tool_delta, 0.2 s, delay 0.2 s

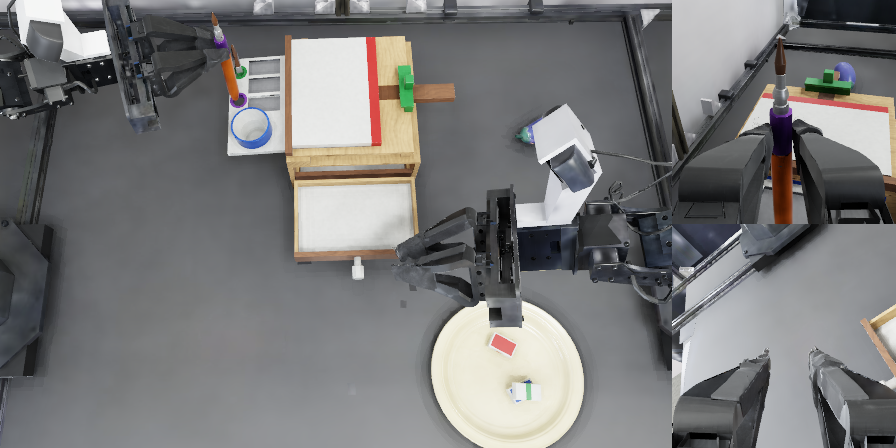R 58 480 120, -95 31 4, 22 56 80, 21. L -133 482 347, 95 9 29, 29 2 -96, 11. Camera 679, -1 95 30, 100 1 0

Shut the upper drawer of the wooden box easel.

R495504504494488508495 L500500500500500500489
